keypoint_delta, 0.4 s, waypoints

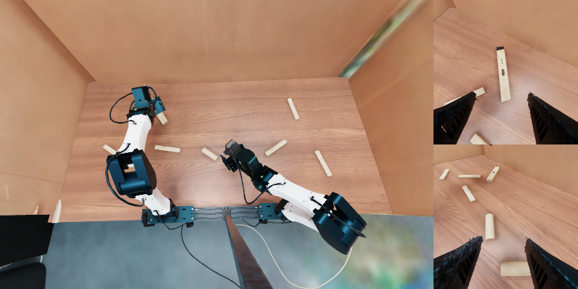R 33 791 238, -53 57 63, 73 -6 68, 62. L -335 752 459, -27 75 60, 90 -3 43, 76. Camera 917, -2 94 33, 100 2 0

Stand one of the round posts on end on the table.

R448512526494512455466519468 L468511583488523474501520452
